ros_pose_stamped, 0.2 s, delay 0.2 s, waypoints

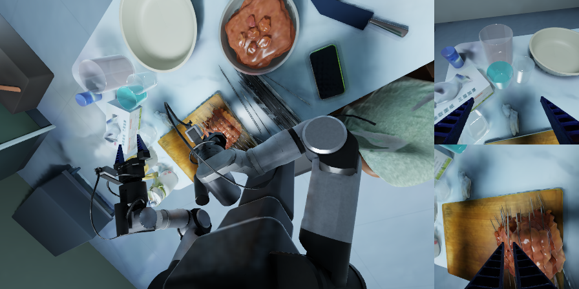R 291 12 128, 34 36 -87, 0 -93 -38, 15. L 443 230 240, 83 -10 -56, -13 -99 -2, 103. Camera 392 -399 787, -19 51 -84, -60 -74 -32
right_pose: {position: {x: 0.2909, y: 0.0117, z: 0.1283}, orientation: {x: -0.967, y: 0.032, z: -0.168, w: 0.190}}
right_gripper: {position: 0.0155}
left_pose: {position: {x: 0.4433, y: 0.2299, z: 0.2395}, orientation: {x: 0.880, y: -0.064, z: 0.470, w: 0.020}}
left_gripper: {position: 0.1034}

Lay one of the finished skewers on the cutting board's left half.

right_pose: {position: {x: 0.2919, y: 0.0111, z: 0.1284}, orientation: {x: -0.967, y: 0.028, z: -0.170, w: 0.188}}
right_gripper: {position: 0.0143}
